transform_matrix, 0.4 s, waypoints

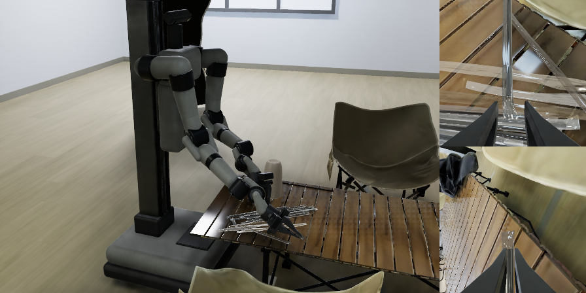R 618 -315 67, 88 -4 -48, -45 -43 -78, 7. L 458 -149 62, 49 -50 -71, -71 -70 1, 26. Base. Camera 865 -1675 875, -34 88 -34, 93 36 0
right matrix: 0.175 -0.447 0.877 0.618 -0.901 -0.432 -0.041 -0.315 0.397 -0.783 -0.478 0.067; gripper: 0.007
left matrix: 0.504 -0.712 0.489 0.458 -0.503 -0.702 -0.504 -0.149 0.702 0.008 -0.712 0.062; gripper: 0.026
base: 0.000 0.000 0.000

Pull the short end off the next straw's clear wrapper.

right matrix: 0.174 -0.447 0.878 0.618 -0.901 -0.432 -0.041 -0.315 0.397 -0.783 -0.478 0.068; gripper: 0.000
left matrix: 0.501 -0.712 0.492 0.468 -0.500 -0.703 -0.507 -0.169 0.706 0.008 -0.708 0.063
